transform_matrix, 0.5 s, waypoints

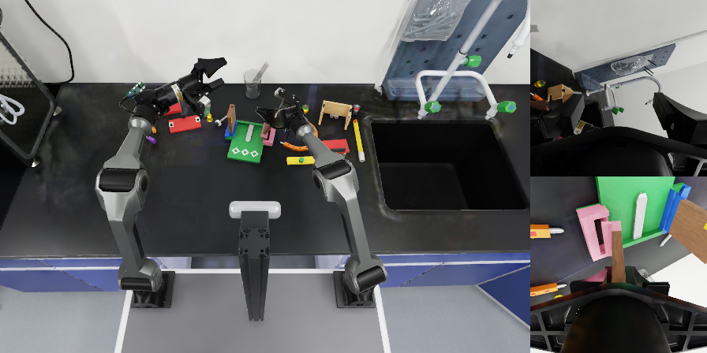R 579 -59 102, 57 26 -78, 19 88 43, 13. L 532 96 369, 56 -83 -2, -22 -18 96, 86. Camera -199 -12 1038, 50 -2 -87, -1 -100 2
right matrix: -0.797 0.192 0.573 0.579 0.397 0.881 0.257 -0.059 -0.455 0.432 -0.778 0.102; gripper: 0.013
left matrix: 0.796 -0.223 0.563 0.532 0.535 -0.176 -0.826 0.096 0.284 0.959 -0.020 0.369; gripper: 0.086

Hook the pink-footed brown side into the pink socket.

right matrix: -0.802 0.194 0.565 0.580 0.392 0.884 0.253 -0.059 -0.450 0.424 -0.786 0.088; gripper: 0.000
left matrix: 0.793 -0.212 0.571 0.532 0.545 -0.174 -0.820 0.096 0.273 0.962 -0.022 0.369
